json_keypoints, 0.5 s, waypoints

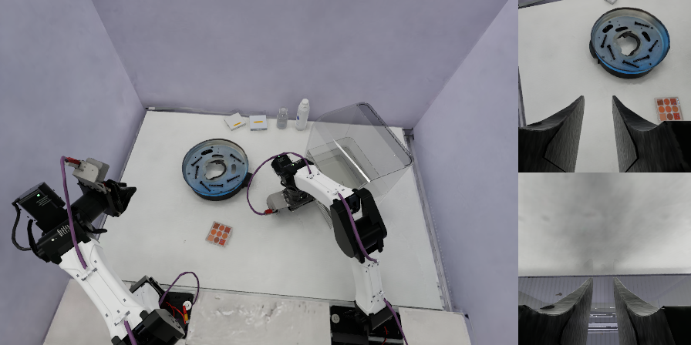R 381 -145 27, 13 -22 -97, 89 46 1, 20. L 240 369 287, 91 -29 -30, -30 -95 2, 28. Camera -83 4 943, 52 4 -86, 8 -100 1
{"right": {"points": [365.4, -118.5, 142.7, 362.8, -154.4, 26.5, 398.8, -135.9, 27.0]}, "left": {"points": [131.5, 404.1, 323.1, 233.2, 345.8, 287.9, 247.7, 391.8, 286.9]}}

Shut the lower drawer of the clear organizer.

{"right": {"points": [360.6, -126.6, 156.7, 358.4, -165.1, 41.3, 394.2, -146.2, 41.5]}, "left": {"points": [131.5, 404.0, 323.4, 233.0, 345.1, 288.0, 247.9, 392.2, 287.0]}}
